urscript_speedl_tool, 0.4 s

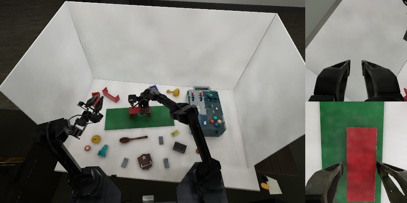R -83 995 622, -35 94 0, -7 -2 100, 65. L -289 763 566, 45 -22 87, 56 82 -8, 20. Camera 1059, 0 82 57, 100 -1 0

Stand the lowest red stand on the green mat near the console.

speedl(in_tool([-0.001, 0.001, -0.018, 0.00, 0.00, 0.00]), a=5) # right
rq_move(0) # right
speedl(in_tool([-0.060, 0.016, 0.032, -0.12, -0.17, 0.12]), a=5) # left
rq_move(133) # left
